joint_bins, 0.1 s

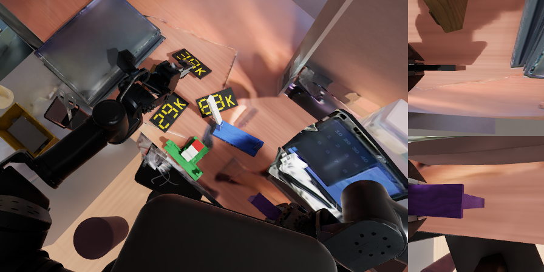R joints -41 -61 75 -143 76 -74 52, 161 -157 110, 7 16 -98, -92 40 0, 34. L joints 0 34 -26 -94 120 0 22, 497 193 40, 76 -34 -55, 51 -22 83, 7. Camera 154 28 853, 19 6 -98, 31 -95 0

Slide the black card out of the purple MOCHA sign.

124 128 132 128 128 130 128 0 128 128 128 127 128 128 128 52
